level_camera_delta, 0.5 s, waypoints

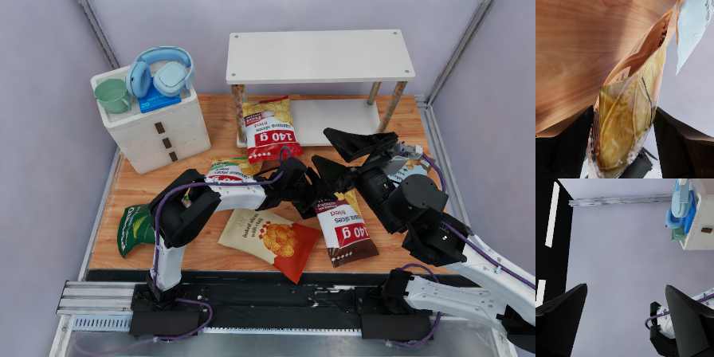R 98 497 362, -48 -10 87, -14 99 3, 83. L 159 869 423, 75 62 24, 52 -77 37, 63. Camera 953, -2 86 51, 100 2 0

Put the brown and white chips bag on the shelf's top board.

R500495498501498502500 L483405517509499484494
